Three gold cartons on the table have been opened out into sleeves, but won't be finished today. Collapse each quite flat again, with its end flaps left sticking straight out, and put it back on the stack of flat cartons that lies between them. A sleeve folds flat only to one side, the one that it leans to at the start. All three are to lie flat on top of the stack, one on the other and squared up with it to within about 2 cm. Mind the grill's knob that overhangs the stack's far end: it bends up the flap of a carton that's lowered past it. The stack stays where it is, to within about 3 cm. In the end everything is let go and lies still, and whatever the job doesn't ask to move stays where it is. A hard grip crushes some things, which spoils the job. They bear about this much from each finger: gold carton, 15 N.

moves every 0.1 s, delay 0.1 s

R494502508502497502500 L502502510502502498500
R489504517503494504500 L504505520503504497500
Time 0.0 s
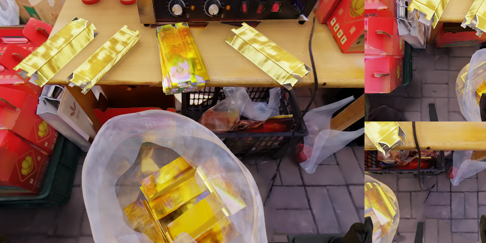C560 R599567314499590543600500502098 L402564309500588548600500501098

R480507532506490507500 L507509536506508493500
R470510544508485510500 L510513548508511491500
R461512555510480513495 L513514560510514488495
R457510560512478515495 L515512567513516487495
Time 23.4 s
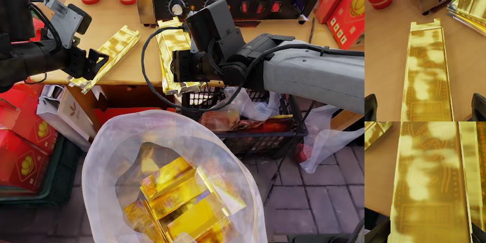C560 R502601349460567563592526531058 L446591354534553577585517450084

L500503498
L500503499
L500503498
L500502498
L500502498
L500502499
L500502498
L500502498
L500502499
L500502499
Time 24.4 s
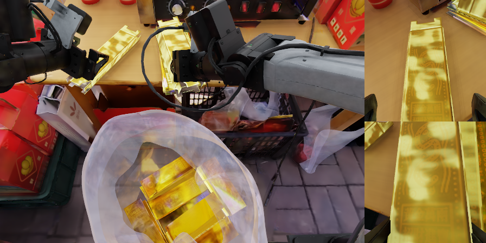C560 R502601349461567563592525530058 L446592354534554577585517450084

L500502499
R498500505500501500500 L500502499
R496500510500502500500 L500502499
R495501513 L500502499
R496506514499504500500
R499508511498504499500
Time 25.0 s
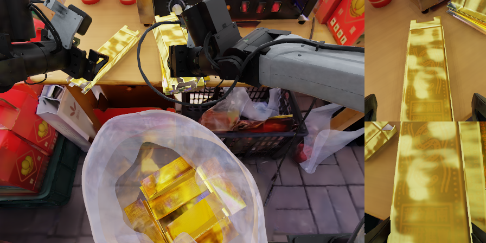C560 R500599351460566563592526531058 L446592354534554577585517450084

R501507509498504499500
R503506506498503499500
R504504504499503499500
R504505503499503500522
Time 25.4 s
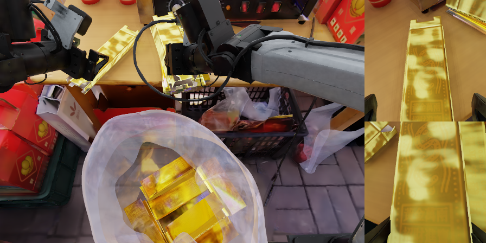C560 R498600353461567563592526530058 L446592354534554577585517450084

R504505503499503500522
R504505503499503500512
R504505503499503500500
R504505503
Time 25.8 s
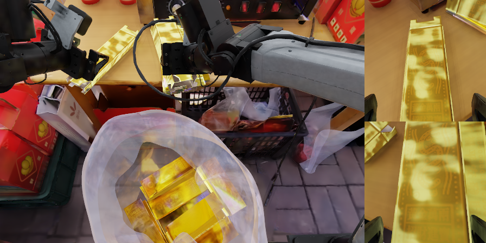C560 R498600353461567563592526530079 L446592354534554577585517450084

R504504502
R505494502 L497510498
R506484502 L494520496500501500500
R507471502 L491529495
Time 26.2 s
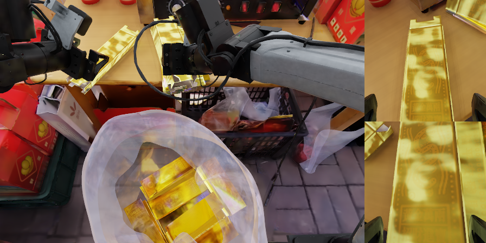C560 R499600353462568563592526528079 L446593354534555576585517450084

R507461502 L489531496
R508460500502501499500 L490523500504501500500
R510462498502501497500 L491516503505501499500
R518475498503502495500 L494508505506501499495
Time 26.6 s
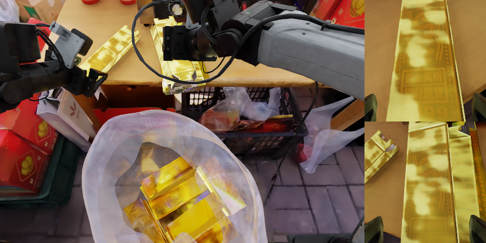C560 R500591356463567564593526526079 L442605351534558574585515449084

R525484501504503495500 L495503505506501499495
R528496501505503494500 L498500504505501499495
R528500500506503495500 L499498503505501499495
R520502498507501497500 L500498502504501499495
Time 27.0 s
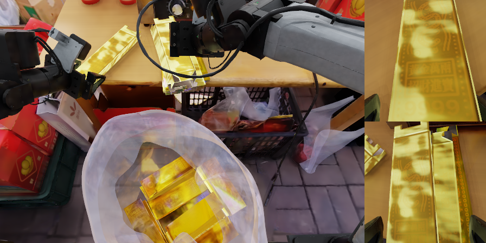C560 R506591357470569566595521522079 L441607351534557575585516450078

R510500500508499500500 L500499502503501500495
R505498502509499502500 L499499502503500500495
R502497503509498504500 L499499502502500500495
R505501501507498502500 L499500501502500499495
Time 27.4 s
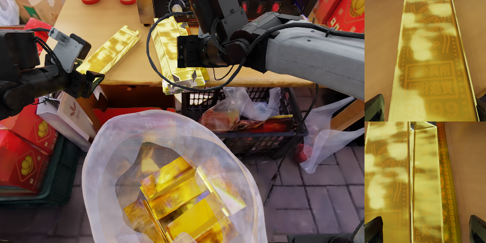C560 R510598357472569567596518521079 L441607352535555576585517449070

R507505500505498501500 L499500501501500500495
R511507499503498499500 L499500500501500500495
R514510498502498499500 L500499500500500500495
R514512496501497498500 L500500500500500500495
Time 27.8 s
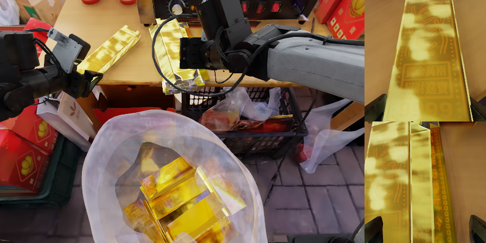C560 R511600359472565571596520520079 L441607352535554577585517449063

R513512496501496499500 L500500500500500500495
R509510495501496499500 L500501499499500500495
R505507494502495500500 L500501499499500500495
R502508493502495500500 L501502498499500500495
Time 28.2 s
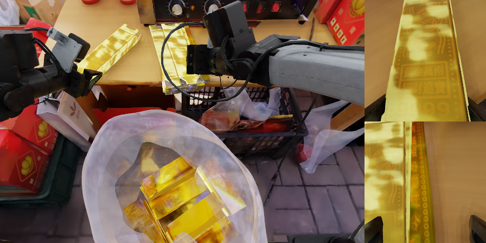C560 R515605360474566571596519519079 L441606352535553577584518450060

R501510493501495500500 L500502498499500500495
R502509492500495499500 L500502498499500500508
R502509491499495499500 L501502498
R503509491498495498500 L500502498
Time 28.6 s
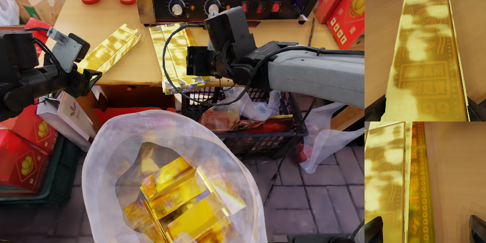C560 R515606360472563573596520520079 L441606352535553577584518450060

R503509490497496498500 L500502499
R503509490497496497500 L500502499
R503508490497496497500 L501496497
R503508490497496497500 L500490495
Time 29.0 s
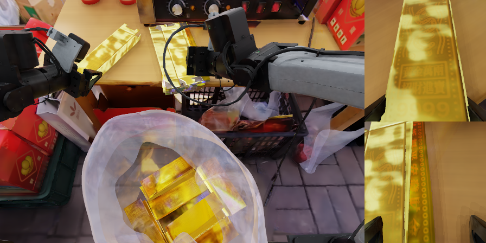C560 R515606360471562573596520520079 L441606352535553577584518450060

R503508491497497497500 L500481492
R502508492497497497500 L500472490
R501508493497498498500 L501468490
R501508494497499498500 L501464494
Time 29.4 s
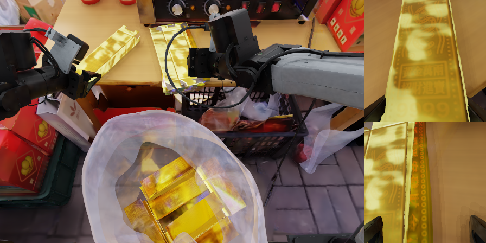C560 R516606359470562573595519522079 L440605350535556575584517449060

R501507496497499498500 L501466499503500499500
R500507496 L501469503505500499500
R500507496 L502472504505500499500
R501506497 L503473505506500499500
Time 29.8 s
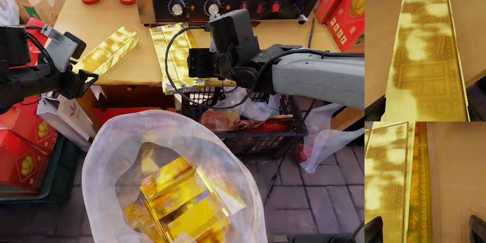C560 R516606359470562573595519523079 L440604348534559573584515448060

R500506497 L502471506507500499500
R500506497 L502471506507500499500
R501506497 L501473506507499499500
R501506497 L501482503505500499500
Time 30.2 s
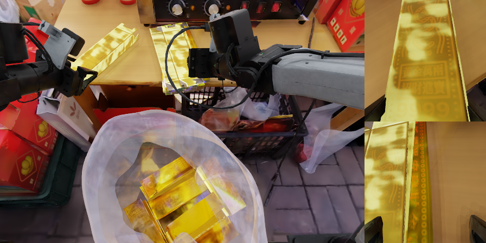C560 R516606359470562573595519523079 L440600348534557575584516449060

R501506497 L500493502
R500506497
R500506497
R500506497
R501506497
R501506497
R503506498
R504506498
R507506498
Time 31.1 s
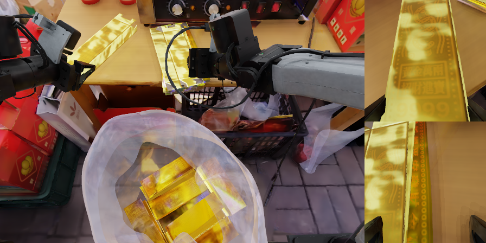C560 R516606359470562572595519523079 L440596349535554577584517449060

R510506499
R512506499
R514506500
R512506501
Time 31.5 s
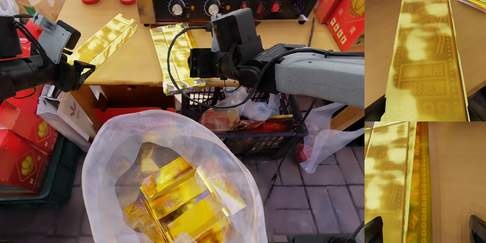C560 R516606359468563571595520525079 L440596349535554577585517449060

R511506502499502498500
R510506502499503498500
R510505502500503498500
R510505502500503498500
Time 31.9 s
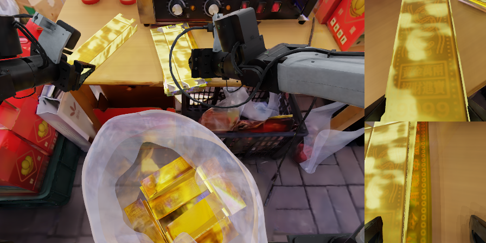C560 R517606359467563570594521526079 L440596349535554577585517449060

R510506502500503498500
R509506503500503498500
R509506503500503498500
R509505503500503498500
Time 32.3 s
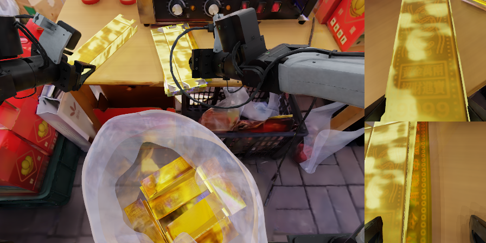C560 R517606358466563570594521526079 L440597349535554577585517449060

R509505503500503498500
R509505503500503498500
R509505503500503498500
R509505503500503498500
R509500503500504498500 L506496492500497500500
R508495504500504498500 L512491485500494500500
R508484504500503498500 L523484476500489500500
R508474504500504498500 L528478469500483501500
R509460504501504498500 L532482471499476501500
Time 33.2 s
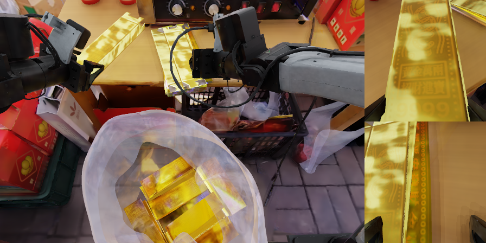C560 R517606358467565569594520526079 L449593346534553578586516451060

R509446505503504500500 L531490478497470502500
R520434500505504502500 L529495488497465503500
R529423498509504505500 L527498495497462503500
R543421499513504508500 L524505497496460505500
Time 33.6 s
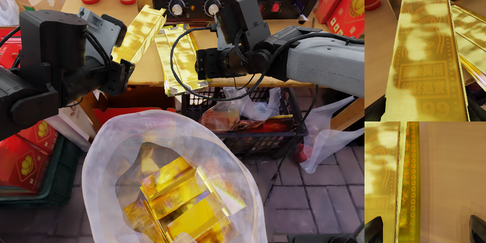C560 R523604353474575561596514524079 L470586339523552582593514465060

R550427500515503509500 L522507496496460506500
R557447499513502508500 L522508498497462507500
R557461499511501507500 L522510499498465507500
R555465500512500507505 L518514500498469509500
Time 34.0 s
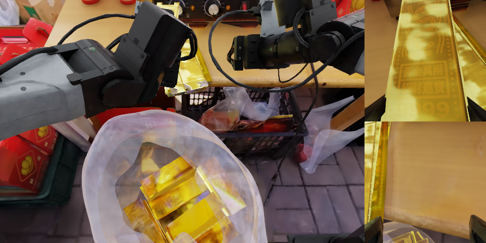C560 R542593348475574563597515520079 L490585341501555584599509493060

R553461501513499507505 L515517500498473511500
R552457502515498506505 L506522499497477512500
R553456502516498506500 L499525499497481513500
R551459502516497505500 L487529496497486515500
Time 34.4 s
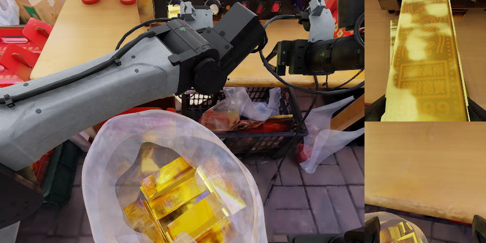C560 R564592344475574562597518518085 L505589345486556582599505514060

R549462501515496504500 L481529496497491515500
R540463504515496503500 L478525494498494515500
R533464505515496502500 L481519496499496513500
R521465507515496501500 L481517496499496514500
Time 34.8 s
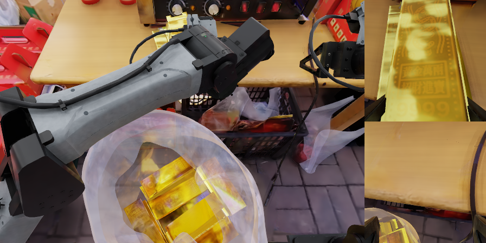C560 R582590340473573562596521517086 L506595346479558579598507520060

R515465509515496500500 L483513497500497513500
R507465512515497500500 L483511498500497512500
R503464514516498500500 L484511497500497512500
R502463516516499499500 L484511497500497512500
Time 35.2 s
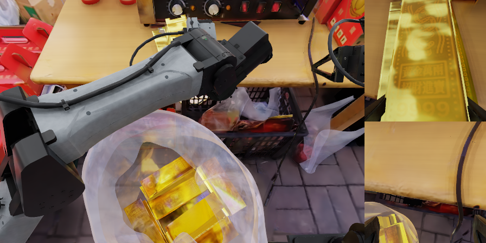C560 R587591338470574561595523519086 L506596346478558578597508521060

R503463517516500499500 L484511497500497512500
R503463517516501499500 L485510497500497511500
R504463518516501499500 L488508497500498510500
R504464518516502499500 L491504498500499507500
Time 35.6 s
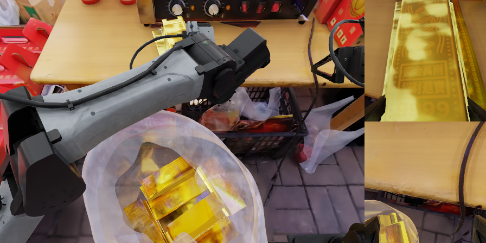C560 R586590337469573561595523521086 L504598346474556579596513523060

R504468519515502499500 L495501498499500504500
R503474518513501499500 L498500498
R503482515509501500500
R502489511506501500500
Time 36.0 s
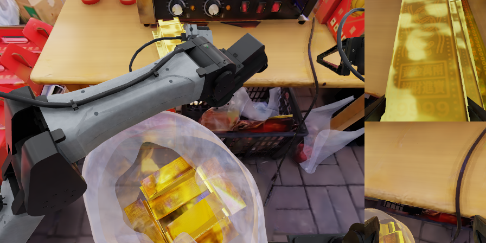C560 R587584340470568567595520523086 L502599346470554578595517524060

R502495507504501500500
R501499504
R500502502
R500504500
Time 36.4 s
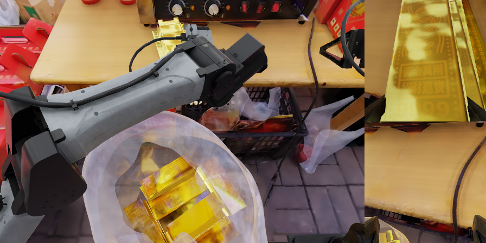C560 R587580342470564571595519523086 L502599345470554578595518524060

R500504499
R500505498
R500505498
R500505498
R500505498
R500505498
R500505498
R500505498
R500505498
R500504499
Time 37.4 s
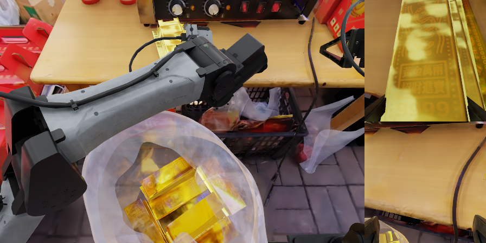C560 R587581342470564571595519523086 L502599345470555578595518524060

R500503499
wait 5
L499499504
L497499508
L496499511
L496499512
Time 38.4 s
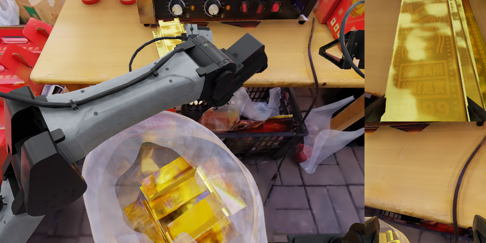C560 R587581342470564571595519523086 L502599345470555578596519523059

L495499513
L494499513
L495499512
L495499510
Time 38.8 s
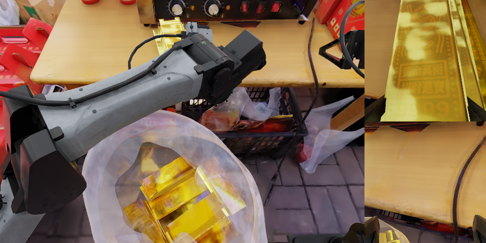C560 R587581342470564571595519523086 L502599346471556578596520521059

L495499509502498499521
L496499508502498499521
L495498508503498499512
L496497507503498500500
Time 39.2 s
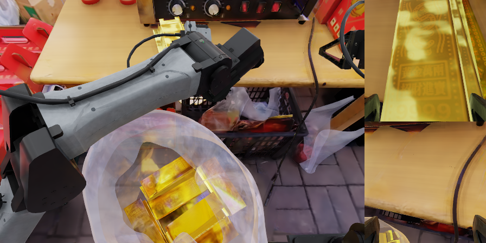C560 R587581342470564571595519523086 L501600347472557577596519521080

L498497505503498500500
L499498503
L501489502502499500510
L502480502502499500510
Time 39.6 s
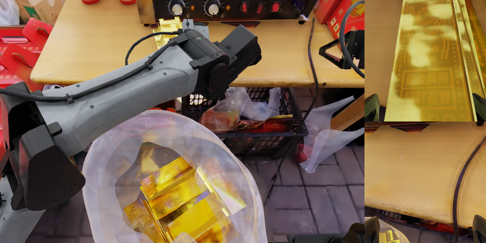C560 R587581342470564571595519523086 L500599348471557577596518522082

L502470502503500498505
L498468498502500497500
L494471496501500496500
L493466495501501492500
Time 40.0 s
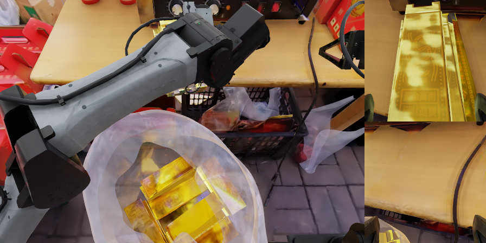C560 R587581342470564571595519523086 L503590350475555580597511523090

L484471500502501488500
L474471504503502484500
L468474502505502482500
L471474501507502480500
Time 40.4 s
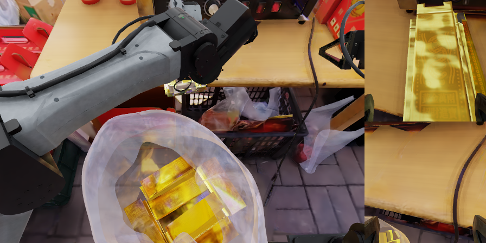C560 R587581342470564571595519523086 L496589350477557579597507523090

L481484498507503484500
L489492496506504487500
L496503498504504490500
L498508499503503492500
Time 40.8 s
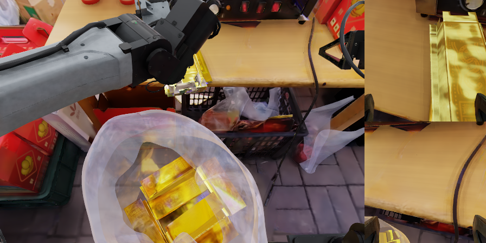C560 R587581342470564571595519523086 L486589349482556581597497524090

L501508500504503493500
L503506500504502493500
L509501500503502494500
L513504500501502496500
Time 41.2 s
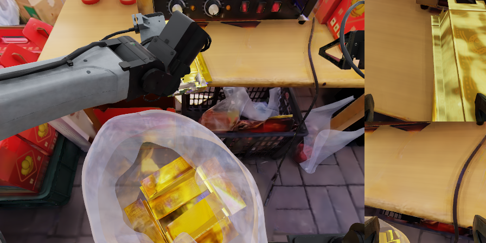C560 R587581342470564571595519523086 L485595350484555582597494523090

L517507500500502497500
L521510502500502497500
L523514503500502497500
L523517501
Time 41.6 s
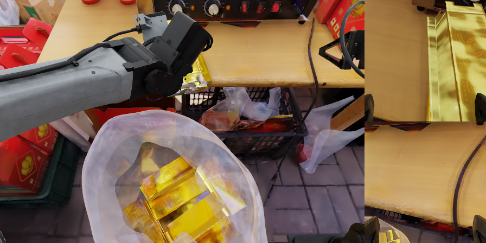C560 R587581342470564571595519523086 L487595351485554583597492523090

L520520499
L517522498
L514522497
L511523497
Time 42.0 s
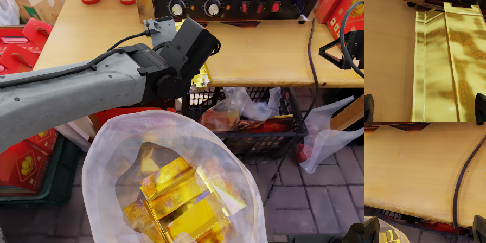C560 R587581342470564571595519523086 L492598352487553584597489522090

L508523496
L506524496
L505521495
L504519495
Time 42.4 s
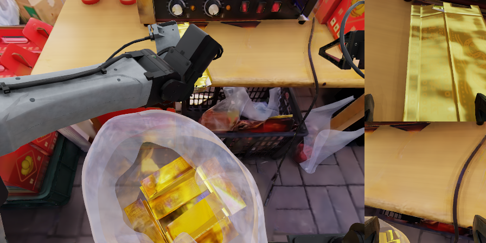C560 R587581342470564571595519523086 L493601353487553584597489522090

L504517494
L503516494
L503515494
L503515494
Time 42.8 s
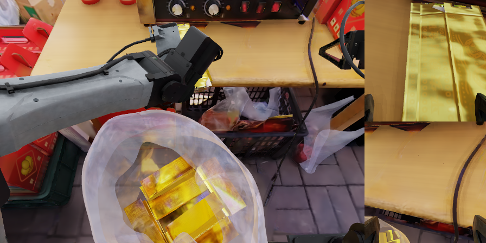C560 R587581342470564571595519523086 L493602353487553584597489522090

L503513495
L503510496
L502507497
L501507497
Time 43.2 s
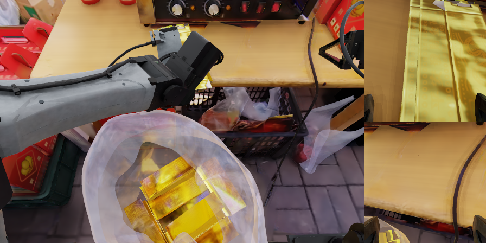C560 R587581342470564571595519523086 L494604352487553584597489522090

L501506497
L501506497
L501506497498501502500
L501506498498501502500
L500505498498501502500
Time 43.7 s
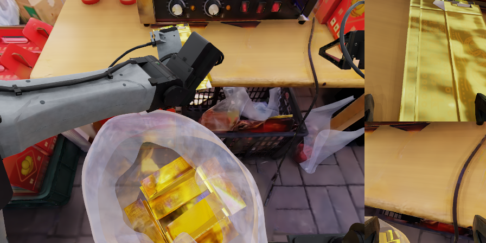C560 R587581342470564571595519523086 L494604352487553584597488522090

L500505498498501502500
L500505498498501502500
L499503500498501501500
L498501502498501499500
L496498504499501497500
L494496506500501494500
L493495507501501491500
L494493506501502488500
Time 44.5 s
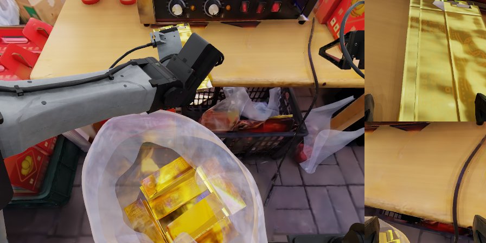C560 R587581342470564571595519523086 L494604352488552585596486522090

L494491506500501488500
L494489506501501488500
L493488506501500490500
L492488504501500493500
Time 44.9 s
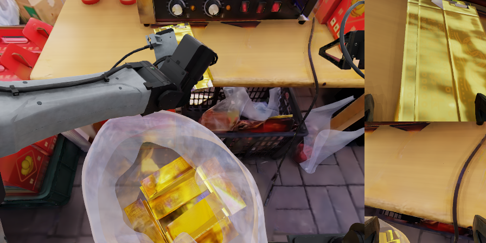C560 R587581342470564571595519523086 L495605353494552585595478521090

L492487504500500495500
L491487504500499496500
L491487503500499497500
L491486503500499497500
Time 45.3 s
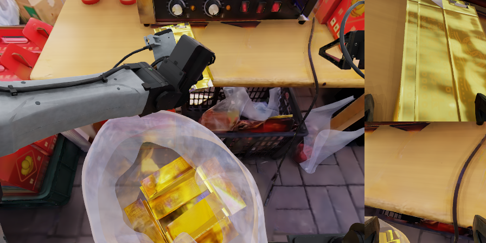C560 R587581342470564571595519523086 L495606353495552585595476520090

L491486504501499497500
L491486503501499497500
L493487502
L493487502502498499500
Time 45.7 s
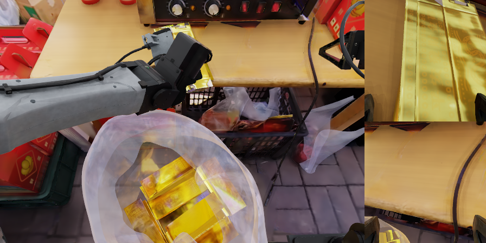C560 R587581342470564571595519523086 L495606353498554584595474519090

L495487502503498499500
L497488502503498499500
L499489503503498499500
L500489503504499498500
